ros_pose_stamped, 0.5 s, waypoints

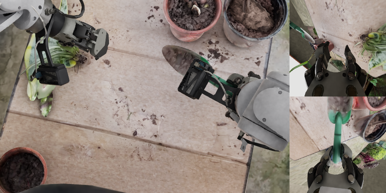R 424 -137 162, 29 13 -95, 94 -24 25, 23. L 459 173 117, -1 -64 -77, 0 77 -64, 45. Camera 202 -6 1024, 19 5 -98, 25 -97 0
right_pose: {position: {x: 0.4237, y: -0.1367, z: 0.1619}, orientation: {x: 0.772, y: 0.615, z: 0.155, w: 0.040}}
right_gripper: {position: 0.0229}
left_pose: {position: {x: 0.4593, y: 0.1727, z: 0.1171}, orientation: {x: -0.002, y: -0.941, z: 0.339, w: 0.003}}
left_gripper: {position: 0.0446}

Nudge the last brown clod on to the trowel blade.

right_pose: {position: {x: 0.4016, y: -0.1355, z: 0.0715}, orientation: {x: 0.787, y: 0.591, z: 0.154, w: -0.088}}
right_gripper: {position: 0.0000}
left_pose: {position: {x: 0.4594, y: 0.1730, z: 0.1171}, orientation: {x: -0.002, y: -0.941, z: 0.339, w: 0.003}}
left_gripper: {position: 0.0450}
